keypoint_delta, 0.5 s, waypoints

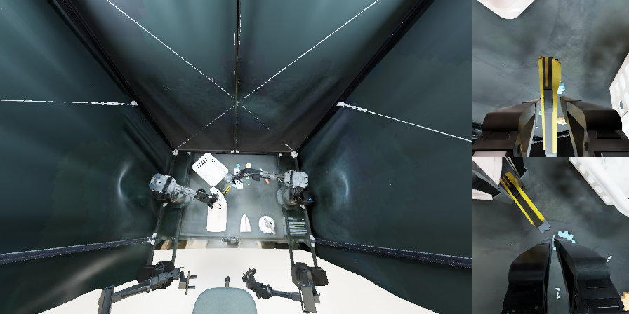R -5 1095 321, -44 90 -6, -15 0 99, 1. L -68 1152 260, 41 82 40, -70 0 71, 20. Camera 1259, 1 89 45, 100 -2 0

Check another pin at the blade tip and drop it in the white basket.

R484503493500501503502501494 L500500500514500486486500514
